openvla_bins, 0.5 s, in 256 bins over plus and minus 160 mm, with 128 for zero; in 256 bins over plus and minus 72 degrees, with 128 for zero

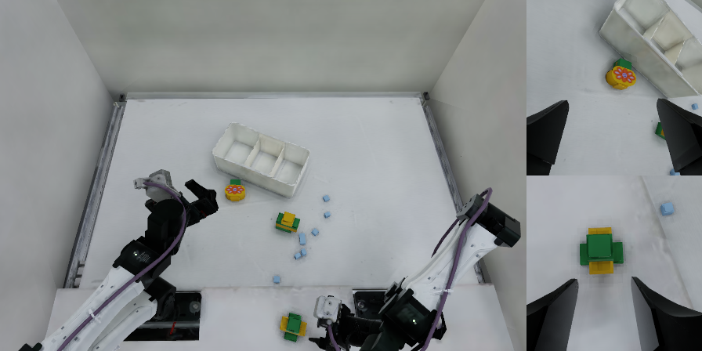R 123 357 816, -82 6 56, 28 -83 49, 55. L -177 61 904, 7 -60 79, 86 -37 -36, 95. Camera 969, 0 -52 -86

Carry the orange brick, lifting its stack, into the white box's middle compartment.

128 129 129 128 128 128 147 128 128 128 128 128 128 255
